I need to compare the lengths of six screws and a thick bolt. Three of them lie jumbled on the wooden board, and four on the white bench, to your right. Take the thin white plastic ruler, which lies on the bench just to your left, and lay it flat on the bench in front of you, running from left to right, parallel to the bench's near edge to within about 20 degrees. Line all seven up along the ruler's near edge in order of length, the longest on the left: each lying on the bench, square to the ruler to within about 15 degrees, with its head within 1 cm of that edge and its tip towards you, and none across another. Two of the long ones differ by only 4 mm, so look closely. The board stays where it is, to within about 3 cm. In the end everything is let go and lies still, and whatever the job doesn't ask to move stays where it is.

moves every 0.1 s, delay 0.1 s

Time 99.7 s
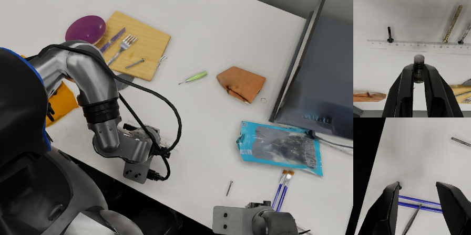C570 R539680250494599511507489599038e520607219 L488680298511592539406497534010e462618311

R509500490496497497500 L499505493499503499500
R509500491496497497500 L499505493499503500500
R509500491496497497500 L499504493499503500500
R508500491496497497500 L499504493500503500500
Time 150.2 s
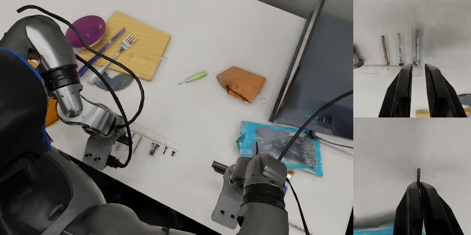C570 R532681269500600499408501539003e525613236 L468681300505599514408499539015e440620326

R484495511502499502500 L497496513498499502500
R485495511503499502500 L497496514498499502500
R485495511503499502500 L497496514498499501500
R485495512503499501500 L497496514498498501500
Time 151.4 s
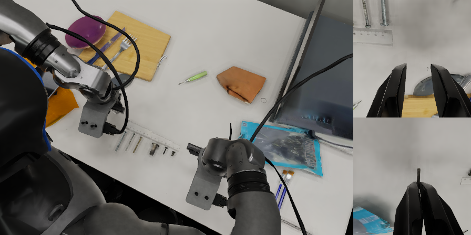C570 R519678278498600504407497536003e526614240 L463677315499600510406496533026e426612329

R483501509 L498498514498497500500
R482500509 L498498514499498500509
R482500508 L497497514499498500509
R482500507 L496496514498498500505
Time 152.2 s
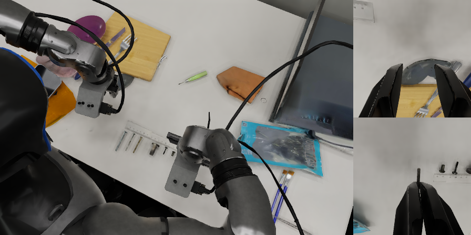C570 R508678284497600505407496536003e525617245 L460675324497600506404495528034e420609329

R482500507 L497496514
R482501507499500501500 L497496514498498499509
R482501506 L496496514498497499509
R481501505498501501500 L495496514498497499505
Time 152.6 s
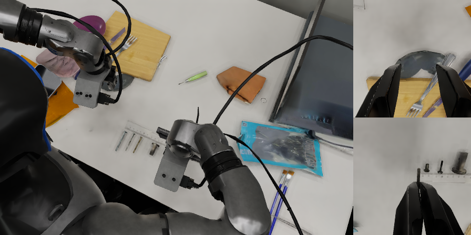C570 R503678287497600505407495536003e524619249 L458674329496600505403495526040e418608328

R481501505e495512509 L496495513499497499500
R481502505e495512510 L496495514499497499500
R482501506499501500500 L496495514499497498500
R482500506 L496495514498497498500
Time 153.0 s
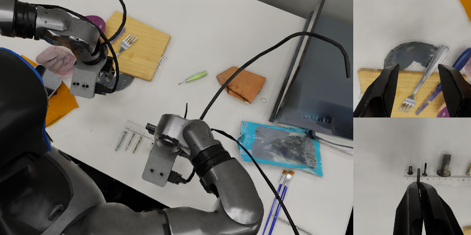C570 R497679289497600503407496537003e523622252 L456673333496600504403496523042e416607328

R482501505 L496495513498497499500
R488501502 L499497509
R489502501499501500500 L498497508499498499508
R488503501 L498496508499498498508
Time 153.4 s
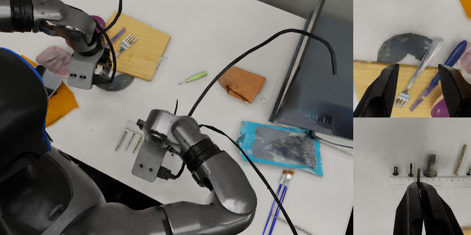C570 R493679291498600503408497538003e521624255 L454672337497600502402496521043e415607327

R486503502e496500511 L497496509499498498505
R487504501499500500500e496498511 L498496509
R488504500 L498496508500498499500
R487504499498500501500 L499496508500498498500
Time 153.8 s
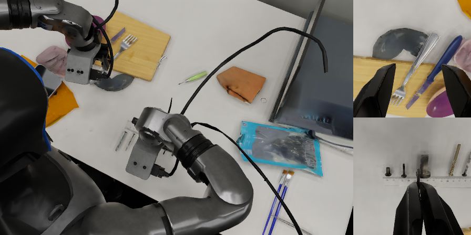C570 R490680292499600502408499540003e520624258 L453671339497600501402497520049e414607327

R489503500 L499497507499497498500
R490502500 L499497507
R492502501 L499497506
R493502501499501500500e497496508 L499497505
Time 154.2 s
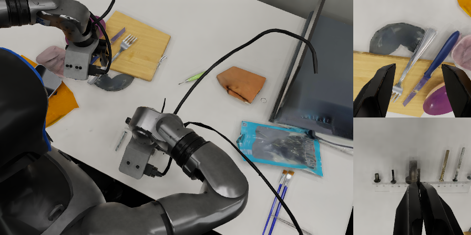C570 R487681292498600501408498540003e519625260 L452671341498600501402497519049e414606327

R493502501e497495509 L500497505
R494503499 L501497505
R492503498 L501497505
R493502500 L501497504500498498500
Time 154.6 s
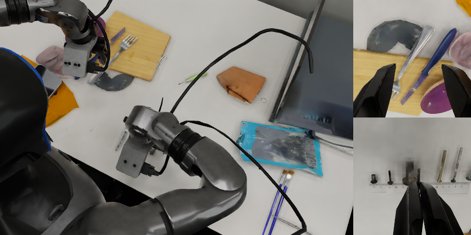C570 R486682292500600501409499541003e518624262 L451670342497600501402497518049e414606327

R493502500 L501497504
R494502500499500500500 L501497504
R494502500e497496508 L501498505
R494502500e497496508 L500497505499498499500
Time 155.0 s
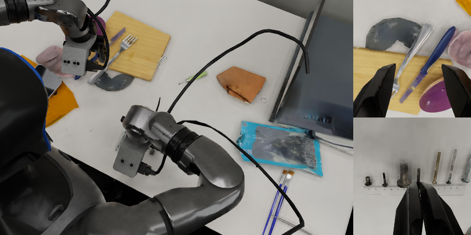C570 R484682293499600501409499541003e518625263 L451670343498600501402498518049e413606327

R494502499 L500497505
R492503498 L500498504
R493502500 L500498504
R493502500 L500498503
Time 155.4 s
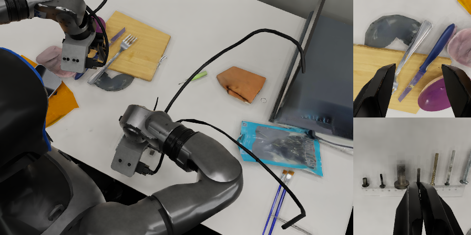C570 R483683293500600500409500541003e517624265 L450669344498600500401498517049e414606327

R495501500 L501498502
R497501499 L501498502
R497501499 L501498502
R497501499 L502498502
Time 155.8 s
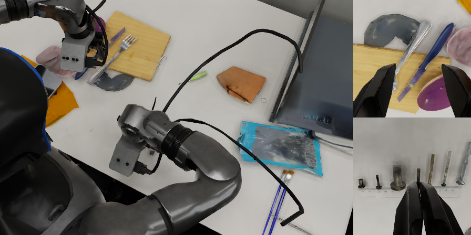C570 R482683293499600500409499541003e517624265 L450669345498600500401498517049e414606327

R498501499 L502499502
R497501499 L501499502
R497501499 L501499502
R498501499 L501499502
R498501499 L501498502
R498501499 L501499501
R498501499 L501499501
R498501499 L501499501
R498500499 L501499502
L501499502
L501498502
L501499501
L501499501
L501499502
L501498502
L501499502
L501499502
L501499502
L501499502
L501499501
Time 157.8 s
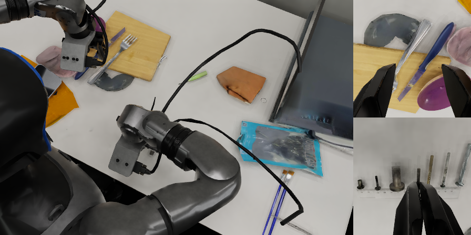C570 R482683293499600500409499541003e516624266 L450669345498600500401498517049e414606327

L501499501
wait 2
R500502500499500500500
R500503499
R501504499
R502505499499501499500
R502504500
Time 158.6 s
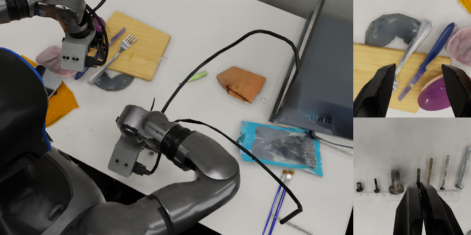C570 R481684293499600499409499541003e516625266 L451669345499600499401499517049e414606327

R502504501
R503504501
R503505501
R503505501500501498500e499497504
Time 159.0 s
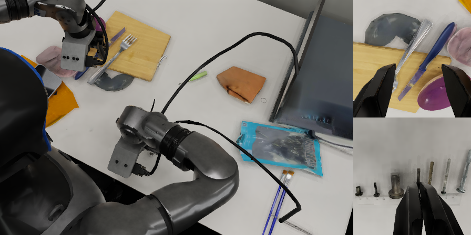C570 R481685292499600498409500541003e516625266 L451669345499600500401499516049e414606327

R503505502e499497504
R503504502
R503504501
R502504502
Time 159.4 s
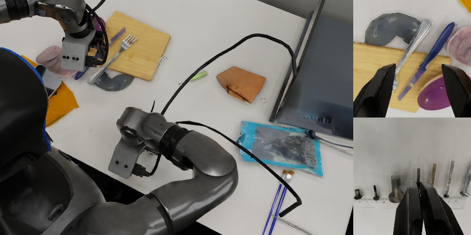C570 R481686292500600497409501541003e515625267 L451669345499600500401499516049e414606327

R502504502
R502504502
R503505502
R503505502
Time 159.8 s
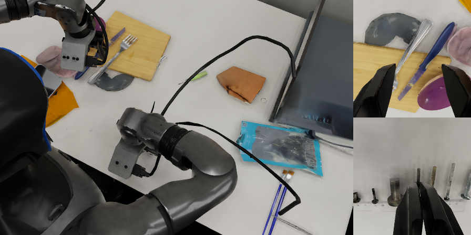C570 R481687292499600497409501542003e515625267 L451669345499600500401499516049e414606327

R503504502
R503504502
R503504502
R503504502
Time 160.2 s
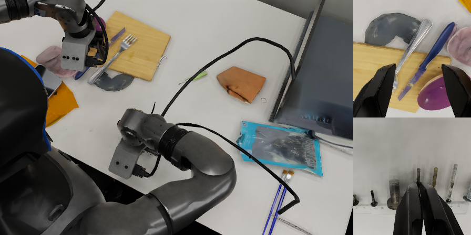C570 R481689292499600497409501542003e515626267 L451669345499600500401499516049e414606327

R503504501
R502504501
R502504501
R500500500500500500500
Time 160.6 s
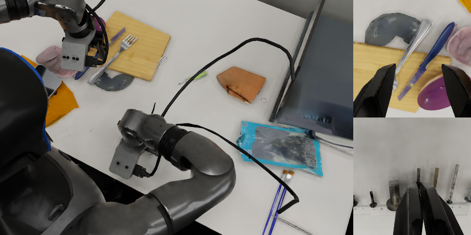C570 R481689292500600497409501542003e515626267 L451669345499600500401499516049e414606327

R500500500
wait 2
R502501502
R503501503
R503501503
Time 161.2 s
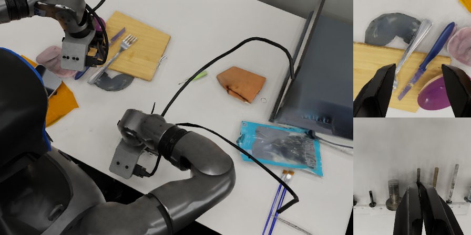C570 R481689292500600498409501542003e515626267 L451669345499600500401499516049e414606327

R502501502
R502501502
R502501502
R502501502
R502501502
R502501502501501499507
R502501502501501499507
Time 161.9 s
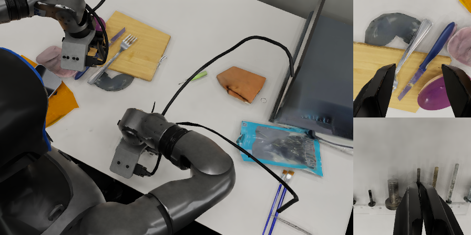C570 R481689292499600497409500541003e515626267 L451669345499600500401499516049e414606327

R503501501500501499505
R504501501
R504501501
R503501501
R503496501
R503492501
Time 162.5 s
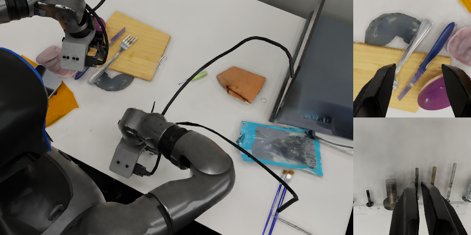C570 R481689293499600497409500541007e515626267 L451669345499600500401499516049e414606327

R503484501
R501477502
R501475502501500500506
R500476502501500500506
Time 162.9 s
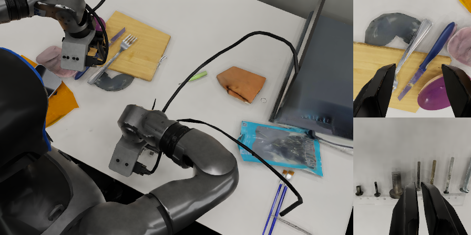C570 R482685293500600497409501542007e516624267 L451669345499600500401499516049e414606327

R500480502501500500540
R500482502501500500540
R501488502501500500540
R501493502501501500525
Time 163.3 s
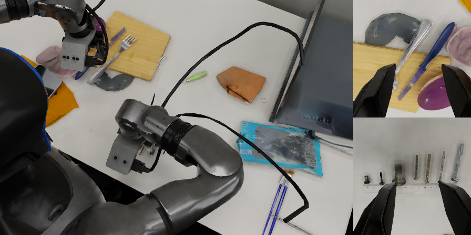C570 R482678292499600497409501541051e517621267 L451669345499600500401499516049e414606327

R501497502501501499512
R502497502e500494502
R502498502e500494502
R501499501
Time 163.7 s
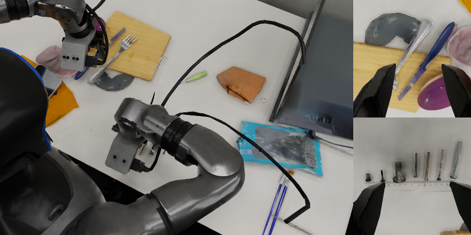C570 R482677293500600497409501542068e517620267 L451669345499600500401499516049e414606327

hold
R501499502
R501498502
R501498502
R501498502
R501498502
R501498502
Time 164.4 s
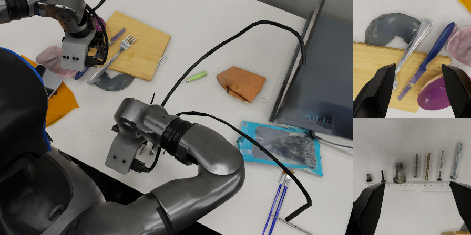C570 R482677292500600497409501542068e517619267 L451669345499600500401499516049e414606327

R501499502
R501499502
hold
R501499501
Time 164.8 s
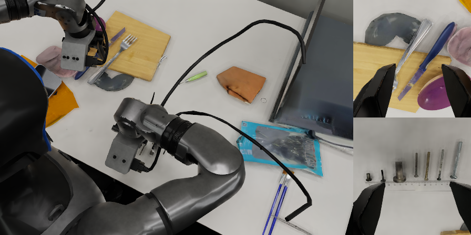C570 R482677293500600497409501542068e517619267 L451669345499600500401499516049e414606327

R501499502
hold
hold
hold
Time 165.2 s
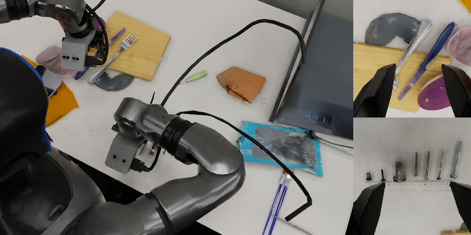C570 R482677293500600497409501542068e517619267 L451669345499600500401499516049e414606327

hold
hold
hold
hold
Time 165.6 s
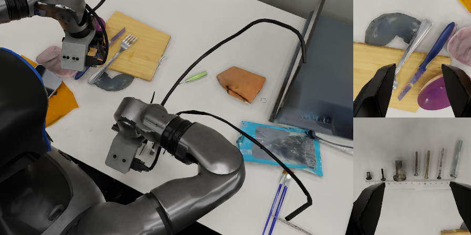C570 R482677293500600498409501542068e517619267 L451669345499600500401499516049e414606327

done
